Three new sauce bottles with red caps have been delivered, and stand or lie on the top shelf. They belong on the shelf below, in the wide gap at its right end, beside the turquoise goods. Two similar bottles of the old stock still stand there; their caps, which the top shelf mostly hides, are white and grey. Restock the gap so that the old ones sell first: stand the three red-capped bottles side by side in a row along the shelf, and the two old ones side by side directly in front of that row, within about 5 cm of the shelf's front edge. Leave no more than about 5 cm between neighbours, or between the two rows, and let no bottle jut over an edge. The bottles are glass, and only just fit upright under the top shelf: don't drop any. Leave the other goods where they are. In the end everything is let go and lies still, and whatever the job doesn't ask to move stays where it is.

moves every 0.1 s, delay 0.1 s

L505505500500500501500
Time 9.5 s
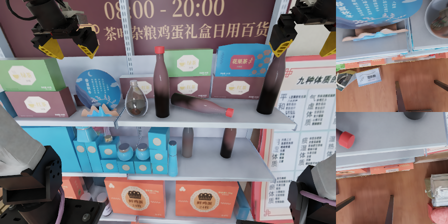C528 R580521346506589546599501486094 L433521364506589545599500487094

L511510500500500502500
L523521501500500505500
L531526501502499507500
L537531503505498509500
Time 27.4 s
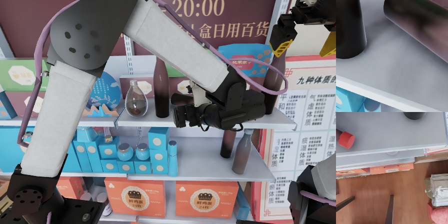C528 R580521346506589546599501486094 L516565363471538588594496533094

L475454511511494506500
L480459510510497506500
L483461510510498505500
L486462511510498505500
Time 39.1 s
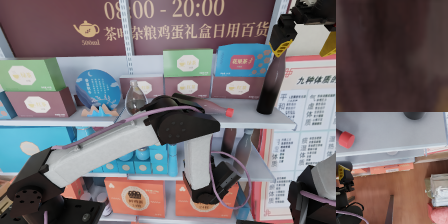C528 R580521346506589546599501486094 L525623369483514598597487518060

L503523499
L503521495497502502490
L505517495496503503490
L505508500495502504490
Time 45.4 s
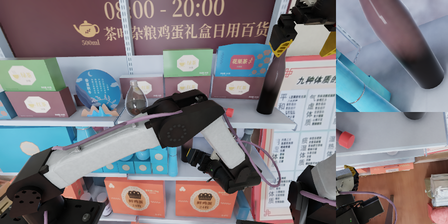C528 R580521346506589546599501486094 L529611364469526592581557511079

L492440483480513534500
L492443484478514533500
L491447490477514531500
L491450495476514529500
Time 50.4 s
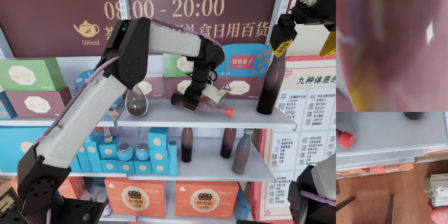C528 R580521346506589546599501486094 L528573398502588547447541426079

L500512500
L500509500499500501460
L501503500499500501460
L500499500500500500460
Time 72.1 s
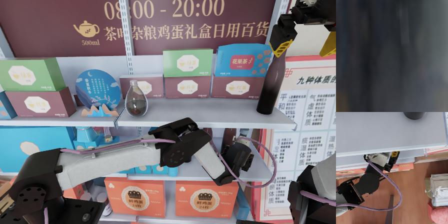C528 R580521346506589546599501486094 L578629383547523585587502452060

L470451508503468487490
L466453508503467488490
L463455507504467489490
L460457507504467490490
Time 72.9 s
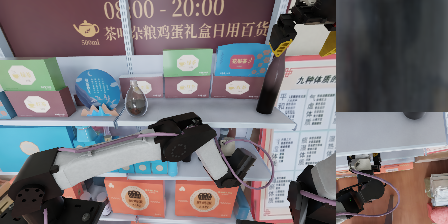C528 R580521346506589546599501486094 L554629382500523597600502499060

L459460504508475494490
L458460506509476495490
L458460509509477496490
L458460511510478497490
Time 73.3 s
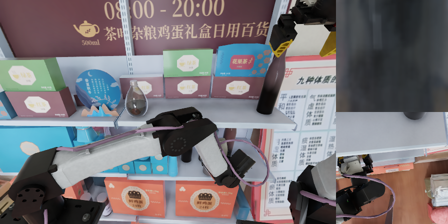C528 R580521346506589546599501486094 L543629382484523596599502516060

L457460511510480498490
L461460510510482499490
L465461509510484500490
L474461508510487500490
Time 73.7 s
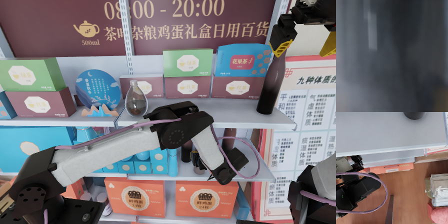C528 R580521346506589546599501486094 L532629384471523593596501529060

L479461506510489500490
L486462505509492500490
L491464504509493501490
L493472503506495502490
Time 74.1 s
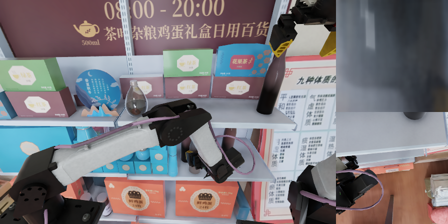C528 R580521346506589546599501486094 L528629384467523592594500534060

L495479502504497502490
L495488501501499503490
L495497499498500504490
L494497499499500503490
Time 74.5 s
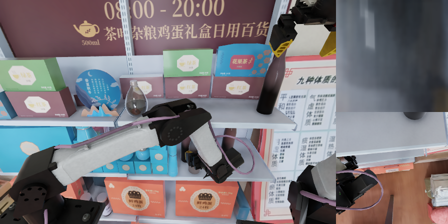C528 R580521346506589546599501486094 L527629384467523592594500534060

L494496499499499503490
L494496499499499503490
L494496499499499503490
L494496499499499503490
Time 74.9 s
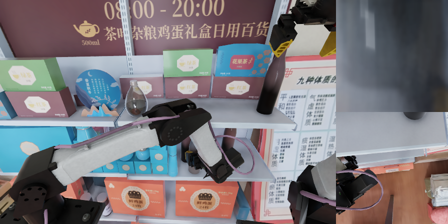C528 R580521346506589546599501486094 L527629384467523592594501534060

L494496499499499503490
L495496500
L495496500
L496496500
L497496500
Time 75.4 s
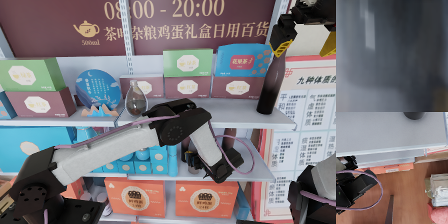C528 R580521346506589546599501486094 L526629384466523591594502534060

L498496501
L499496501
L500496501
L501497501
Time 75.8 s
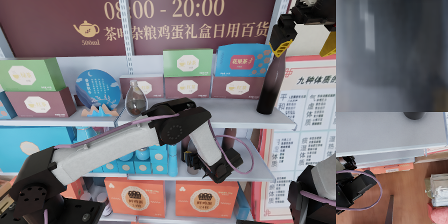C528 R580521346506589546599501486094 L526629383466524591594502535060

L501496501
L501496501
L501497501
L501497501
L501497501
L501497501
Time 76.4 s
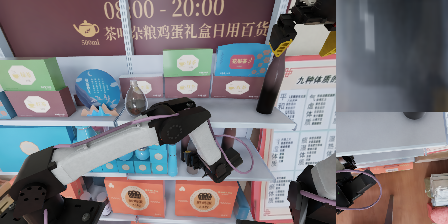C528 R580521346506589546599501486094 L526629384466524591594503534060

L501497501
L501497501
L501497501
L501497501
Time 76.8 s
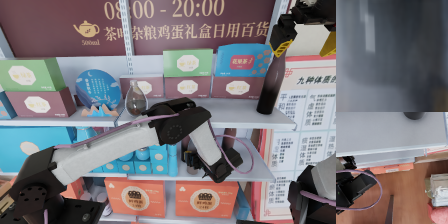C528 R580521346506589546599501486094 L526629384466524591594504534060

L501497501
R501506501501500502500 L505498498501500496536
R501513503501499503500 L510498495501501494536
R503528506504498507500 L512499490501501493530
R504537509507496510500 L514501484501501492500
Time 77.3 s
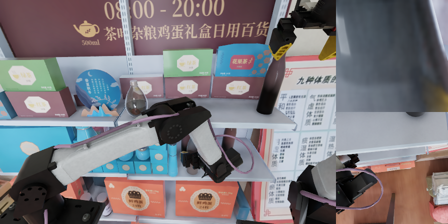C528 R581526346503590544599504485094 L525628384465523591594505535094

R505544513511495512500 L514502479500501493500
R504545518515493512500 L514505473500501495500
R504546522518492512500 L510509468499501497492
R504545523520491512500 L503515465498500500492
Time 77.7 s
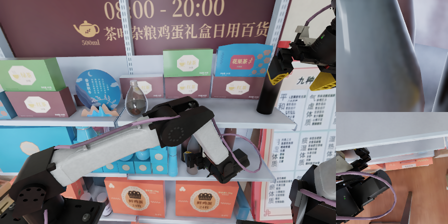C528 R582546346489588547597519486094 L531624379467523591594500534091

R504544524522491511500 L484539456491502510495
R505545525523490511500 L469561449485504519500
R505546524523490510500 L452580450480507527500
R505546522523491509500 L442590455476507529500
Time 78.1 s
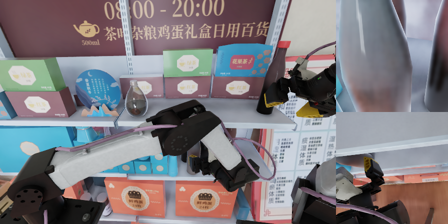C528 R583565349475578557594535494094 L530628368468524592595512530087

R504542520524491507500 L442589466475507527500
R505539519524492505500 L450585475475507521500
R505536517524492503500 L459575481477506516500
R505534516524493502500 L464569485479506512500
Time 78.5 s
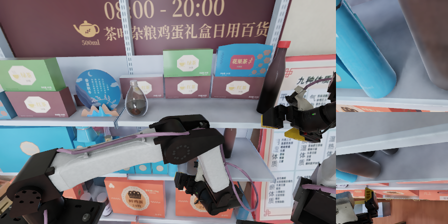C528 R584583351465567566589545503094 L515645360466533588589543518087

R504532514524493501500 L471559488483504508500
R504530512523494500500 L475551488485503506500
R504528511522494499500 L482542489489502503500
R504527510522494498500 L484534488491501501500
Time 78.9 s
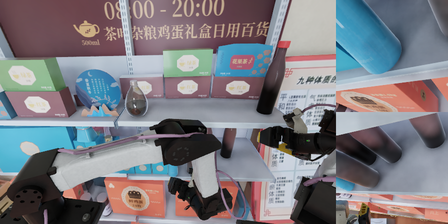C528 R584597353459555573587548513094 L510653360467540586586551510087

R504526510521495497500 L484531488493500501500
R502526508520495496500 L483529488493500501500
R502526510520495495500 L483529488494500501500
R502525513519495494500 L483529488494499501500
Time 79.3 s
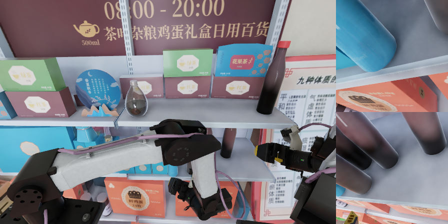C528 R584610354457545578586546521094 L510655360468541585586551508087

R503525522519494492500 L484525489494499501500
R504523529519494490500 L489516492496499500500
R502521540519493487500 L498505497
R497520546519493486500 L504500500
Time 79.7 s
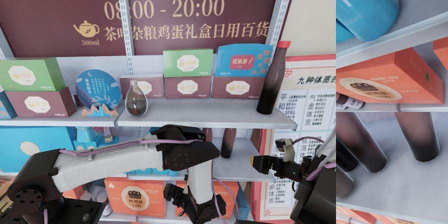C528 R586622361457537582589535530094 L505661357466545583584554506087

R496514549517496486500 L504498501
R498510547514499486500 L503498501
R501502538510502489500 L503498501
R503499531507504492500 L503498501
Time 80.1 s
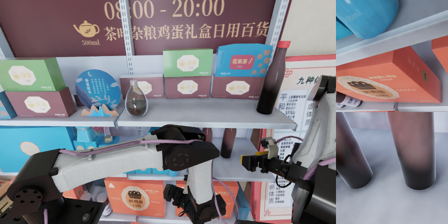C528 R584626377456530585590517541094 L505661357466545582585552507087

R503500517503504496500 L503498501
R501503506501503499500 L503498501
R500506499 L501498500
R499506497
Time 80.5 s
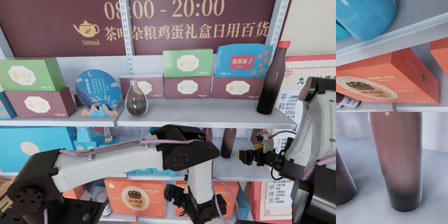C528 R585625382459528587591511539094 L506661357466545583585552507087

R498506497
R498506498
R498505498
R499503499
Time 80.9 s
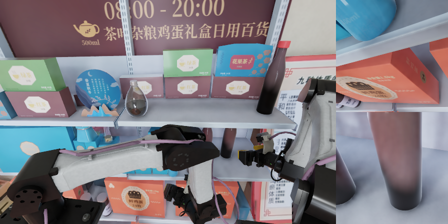C528 R585626381460529587592512538094 L506661357466545583585552507087

hold
hold
hold
hold
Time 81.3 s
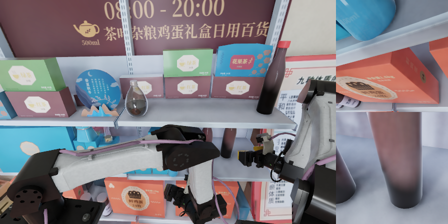C528 R585626381460528587592512538094 L506661357466545583585552506087

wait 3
L501499501
R499501508501502498500
R500502516503503496500
R494507531505503495500 L501499501
R491511542506502495500 L501499501
R487511549504501496500
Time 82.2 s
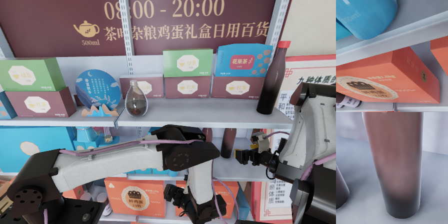C528 R582629389461526588592506538094 L506661357466545583585552507087

R486508550502501498500
R489503543
R491504537498502501500
R493505525498502501500
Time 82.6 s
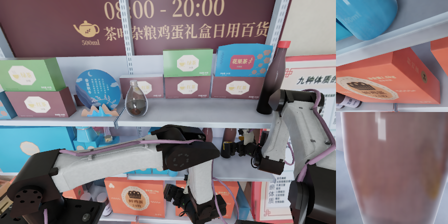C528 R575628405460522589591500541094 L506661357466545583585552507087

R493505519498501501500
R496506509
R500505504497501501500
R503505500497502501500
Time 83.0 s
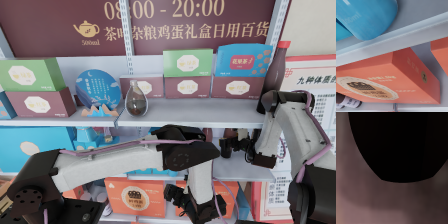C528 R573629410460522589591500541094 L506661357466545583585552507087

R503505499498502501500
R503504500
R503503499
R503502500
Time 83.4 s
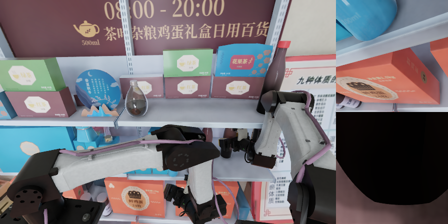C528 R573630410460523589591501540094 L506661357466545583585552507087

R502501500
hold
R501500500500500500460
R501500500500500500460
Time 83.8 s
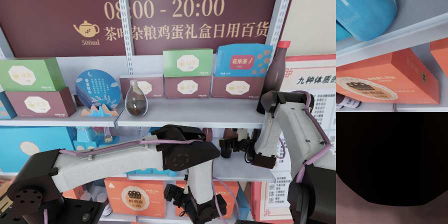C528 R573630410461523589592502540076 L506661357466545583585552507087

R500500500500500500460
R499500500500499500460
R500500500500499500460
R500500500500499500460
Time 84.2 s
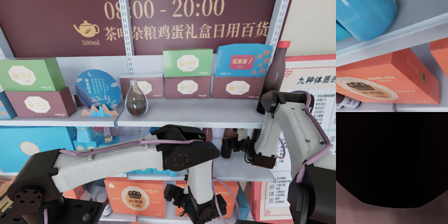C528 R573630410461523589592502540059 L506661357466545583585552507087

R499487504504498498490
R500474508509497497490
R500461511514496495490
R500448514518495493490
R497450508518494493490
R495451503517492493490
R489454491517489493490
R484456482516486494490
R477458474515483494490
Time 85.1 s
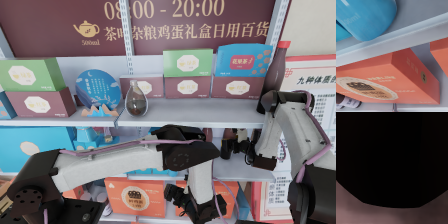C528 R571630405457523587590501544060 L506661357466545583585552507087

R472460470515481494490
R467463469514478495490
R463465469514476495490
R458467473512475496490
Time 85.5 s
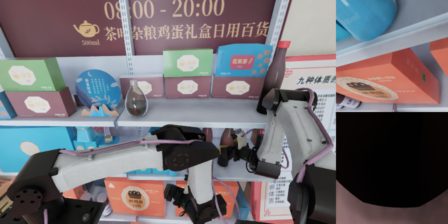C528 R562630392445523580582501557060 L506661357466545583585552507087

R455470476511475497490
R455470485511476498490
R455470491511477499490
R463470497511481499490
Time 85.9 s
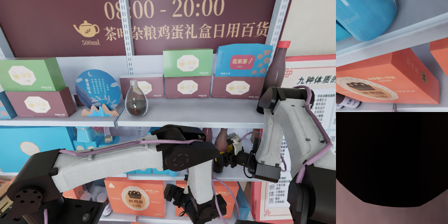C528 R551630384432523569571501570060 L506661357466545583585552507087

R471471500511484499490
R482472502511488499490
R490473504510491499490
R494479504507494500490
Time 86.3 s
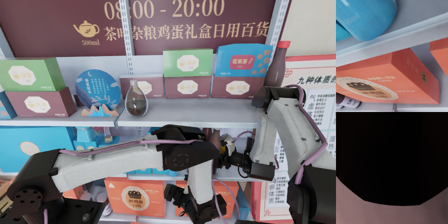C528 R545630383427523564566501575060 L506661357466545583585552507086

R495485503504496500490
R496492501502497500490
R497499499499499500490
R497499499
R497499499
R497499499
R497498499
R497498499
R497499499
R497499499
R497499499
R497499499
R497499499
R497499499
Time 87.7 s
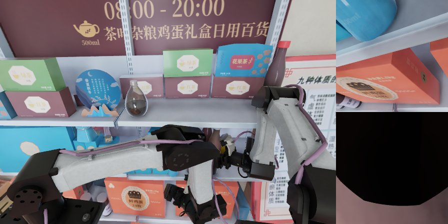C528 R545630383426523564566501575059 L506661357466545583585552507086

R498499499
R498499499
hold
hold
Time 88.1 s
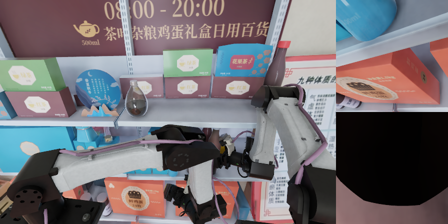C528 R545630383426523563565501576059 L506661357466545583585552507086

hold
R504496505502502499490
R509493509504503498490
R510494507504503498536
R511494505504503498536
R516494501504503498530
R521494498504503497500
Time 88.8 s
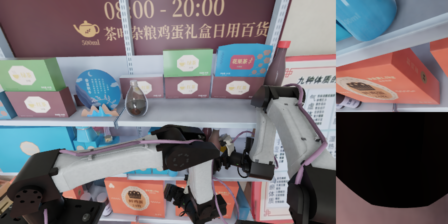C528 R544630382426524563565502576094 L506661357466545583585552507086

R530493491505502497500
R538492485506502497500
R543485474504505497500
R544478464502509497500
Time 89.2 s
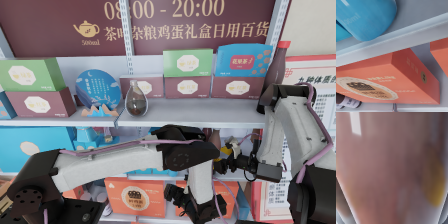C528 R553630376429526566568503573094 L506661357466545583585552507086

R539465461499514496500
R535458464498517495500
R531453474496520495500
R532453482494524494500
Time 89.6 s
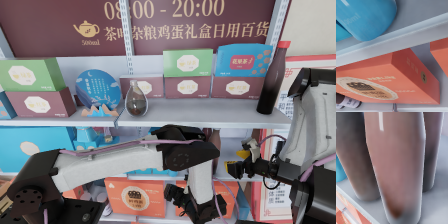C528 R562617362439531573578509561094 L506661357466545583585552507086

R533456489493527494500
R535458492492530494500
R537460496493532495500
R538461498495533495500
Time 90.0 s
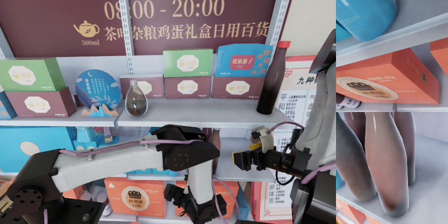C528 R567602357459539582591508541094 L506661357466545583585552507086

R539462501498534496500
R537463501499534496500
R535460506502533496500
R534456510505533495500
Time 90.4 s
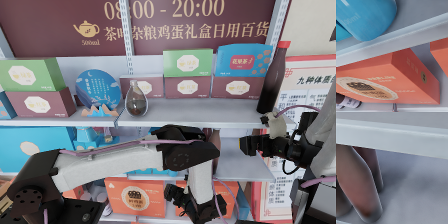C528 R574588357485540590599503515094 L506661357466545583585552507086

R534455514507533495500
R534457514508534495500
R534458514509535495500
R536454516510535495500
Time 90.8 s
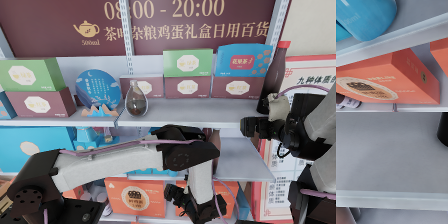C528 R577575361508534594600498492094 L506661357466545583585552507086

R536453516512534495500
R535453514512532495500
R531462509510527496500
R528467506509523497500
